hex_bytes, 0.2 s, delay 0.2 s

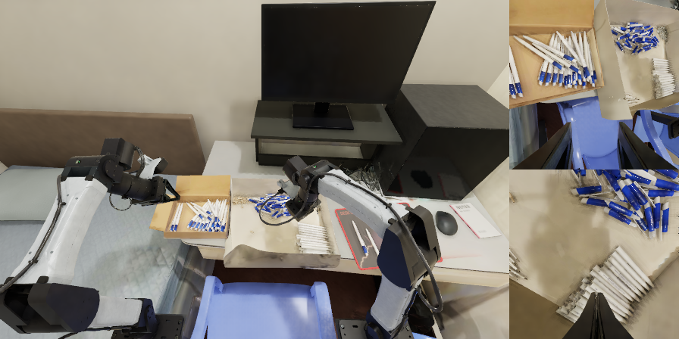R 127 660 418, -9 99 13, 81 -1 58, 2. L -268 522 398, 46 82 33, 89 -43 -18, 39. Camera 791, -2 72 70, 100 3 0

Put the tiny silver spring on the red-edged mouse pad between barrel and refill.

651A1C7B27AC7A58D8FFF800800800800800800988
